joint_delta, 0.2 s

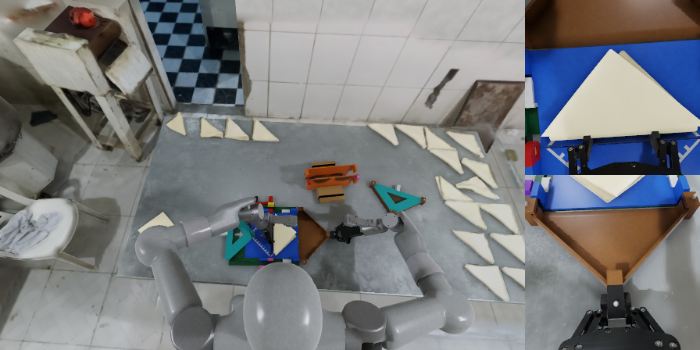R joints 46 71 -70 -76 40 -14 69, 375 -280 23, 2 76 -65, 100 -2 0, 18. L joints -82 28 101 -93 -45 46 -38, 386 -5 25, -1 -35 -94, -100 3 0, 70. Camera 14 45 1227, 49 -1 -87, -1 -100 0

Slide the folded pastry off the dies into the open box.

R501502500496501502499486 L510463490518489516513501
